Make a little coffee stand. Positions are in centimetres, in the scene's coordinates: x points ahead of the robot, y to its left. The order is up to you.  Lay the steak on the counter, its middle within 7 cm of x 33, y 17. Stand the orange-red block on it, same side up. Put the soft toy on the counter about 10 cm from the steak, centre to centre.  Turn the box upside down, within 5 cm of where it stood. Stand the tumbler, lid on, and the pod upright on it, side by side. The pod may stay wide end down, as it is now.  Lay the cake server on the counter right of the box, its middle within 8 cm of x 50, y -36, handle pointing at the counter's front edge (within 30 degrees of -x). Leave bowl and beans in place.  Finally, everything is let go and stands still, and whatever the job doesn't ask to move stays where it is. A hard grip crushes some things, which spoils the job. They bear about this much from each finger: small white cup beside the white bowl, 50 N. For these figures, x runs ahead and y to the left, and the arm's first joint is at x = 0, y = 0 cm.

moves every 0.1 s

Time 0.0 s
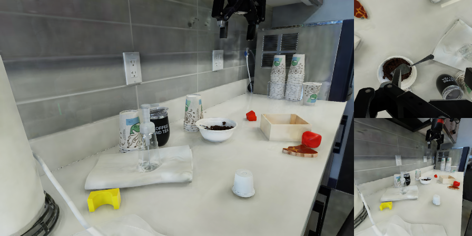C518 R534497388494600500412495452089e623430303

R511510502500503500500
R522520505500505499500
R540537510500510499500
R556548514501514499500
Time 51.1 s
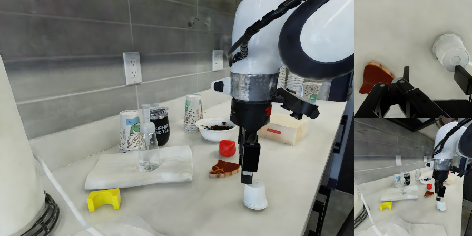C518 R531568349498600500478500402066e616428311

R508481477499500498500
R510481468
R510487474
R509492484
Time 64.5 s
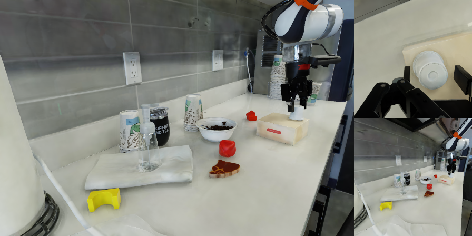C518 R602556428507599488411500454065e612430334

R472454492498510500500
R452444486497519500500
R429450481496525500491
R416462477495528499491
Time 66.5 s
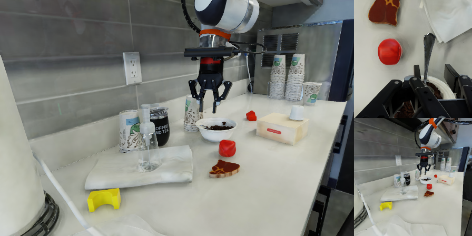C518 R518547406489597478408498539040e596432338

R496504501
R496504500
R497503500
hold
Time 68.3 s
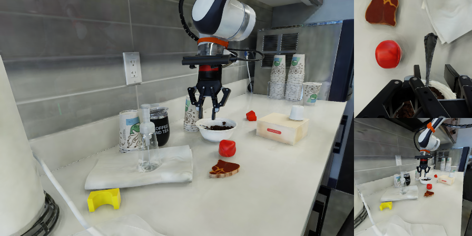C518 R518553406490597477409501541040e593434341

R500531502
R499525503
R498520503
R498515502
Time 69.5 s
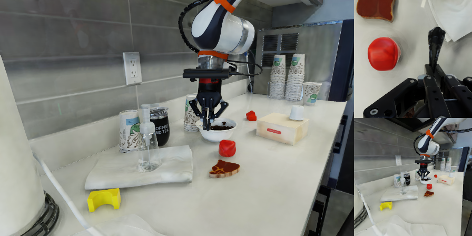C518 R518562407490597478409500540009e591435344

R500501500500500500491
R500501500500500500491
R500500500500500500491
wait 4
R498484495
R496468490
R494454486
R494444482
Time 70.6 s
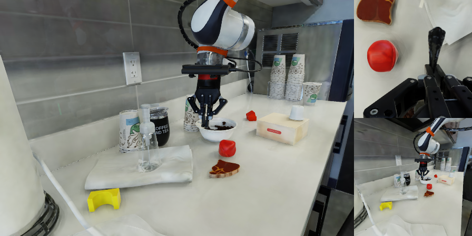C518 R516557405489597478408498539009e592434342

R498453485
R501466489
R503481493498502498491
R504490495498502497491
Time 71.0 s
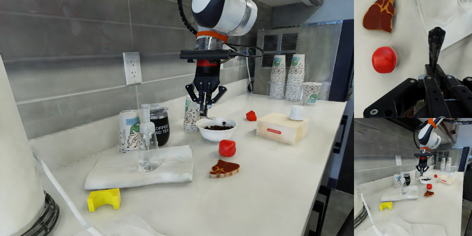C518 R515549403488597479408497539009e595432338

R504494495498502497491
R504494496498502497491
R503493497499502497491
R502493499
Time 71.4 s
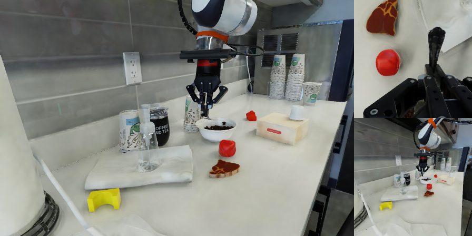C518 R515549402489597477409499541009e595432337

R501494501
R501496502
R502499502
R501501501
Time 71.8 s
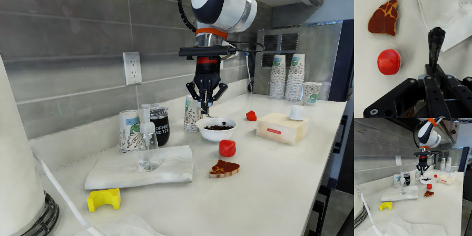C518 R515547402490597478409500541009e596432337

hold
hold
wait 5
R513504508501496501491
R525506515502492501491
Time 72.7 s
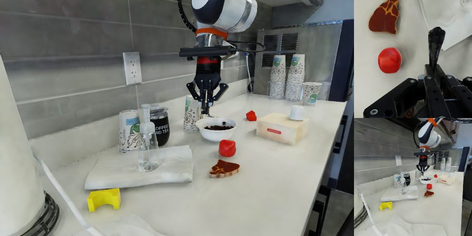C518 R517547403491597478408500540009e596432337

R545509527503485501491
R561511536504480501491
R573510543505477502491
R578508544506476502491
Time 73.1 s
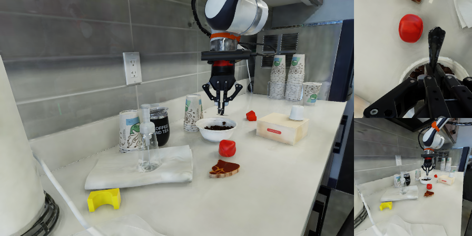C518 R534550414495598481403499523009e598432339

R579505544506476503491
R578503543507476503491
R576501543507475503491
R576500544508475503491
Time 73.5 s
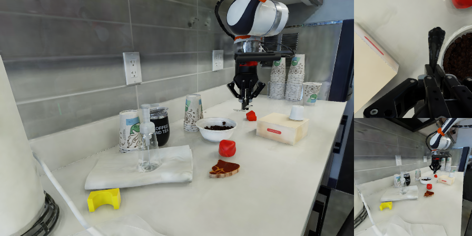C518 R558552428498599484400498501009e602432341

R575500544508475503491
R574500545508475504491
R573503546508475503491
R573507549508475503491
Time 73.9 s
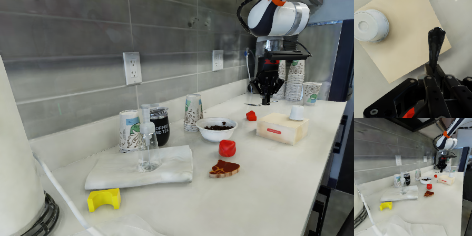C518 R581551440499599490402497478009e606432343

R572515551509474502491
R571523553509473502491
R567535552509473501491
R564543551508473501491
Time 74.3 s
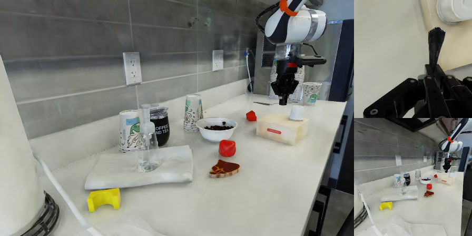C518 R604557453500600497411498455009e608434350

R548548543507477502491
R534549536505482503491
R517542526504489503491
R506533520503493503491
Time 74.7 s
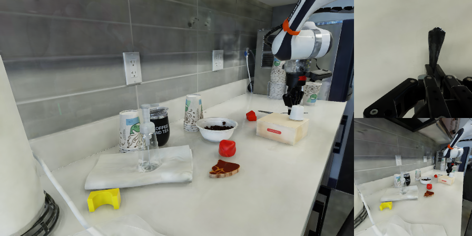C518 R615569459500600499419500442009e608439360

R498524516503496503491
R496517514504497503491
R496510512504498503491
R497506511504499503491
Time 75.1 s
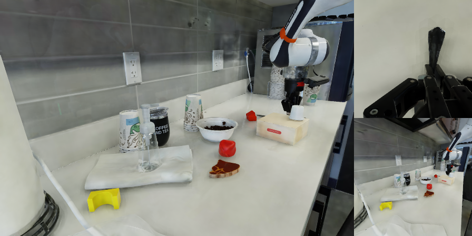C518 R616575461501600500420500440009e607442364

R498503509503499503491
R498503509503499503491
R498503509503499503491
R498503509503499503491
R499503507502499503491
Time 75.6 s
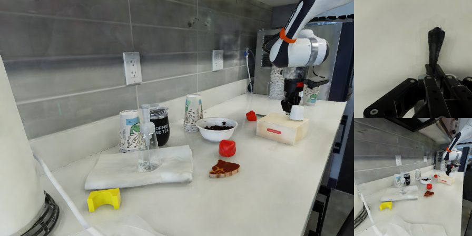C518 R615575462499600501420500439009e608442364

R500502505
R500501503
hold
hold
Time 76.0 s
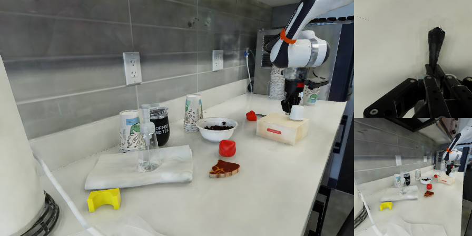C518 R615576463498600502421499439009e608443365

hold
hold
hold
hold
R500499499500500500523
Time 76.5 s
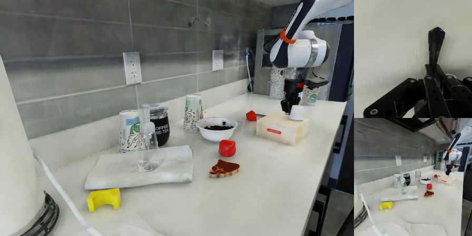C518 R615576463498600502421499439009e608443365

R500499499500500500523
R500499499500500500522
R500499499500500500513
hold
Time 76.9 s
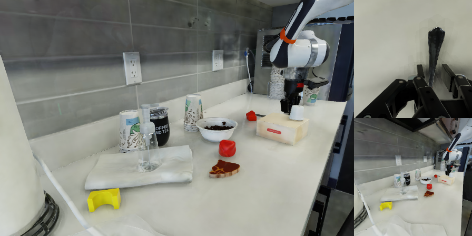C518 R615576463498600502421499439032e608443365

hold
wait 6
R498486500
R497472500
R482459505500484499510
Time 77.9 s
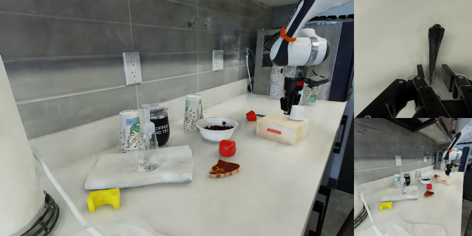C518 R614573464497600503422500438033e608442364

R468451508498469498510
R446460514498457497518
R432473520497453496510
R427490523497452495518
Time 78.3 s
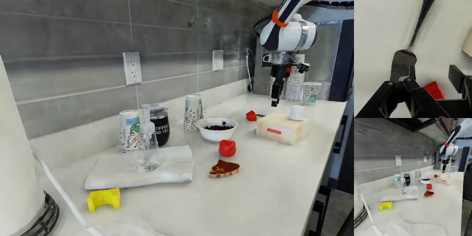C518 R598560469496600503452501412052e606440361

R429503525497452494510
R446511524497459494514
R461515522497465495506
R482514516497478495505
